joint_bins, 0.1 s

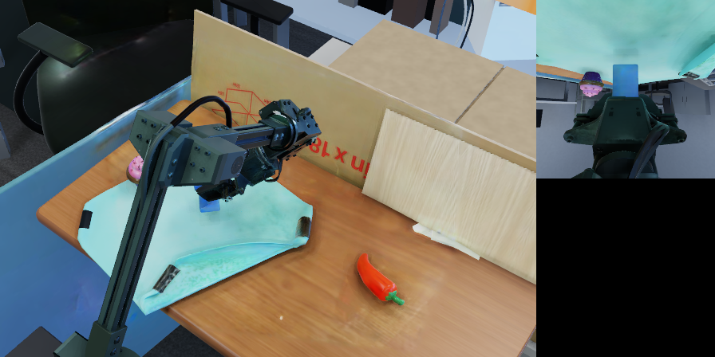R joints 4 33 -1 38 98 39, 295 121 68, -57 60 -56, -71 -70 -3, 30. Camera -153 -349 732, 54 44 -71, 63 -78 0

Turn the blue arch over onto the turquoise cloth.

128 130 129 130 128 127 101
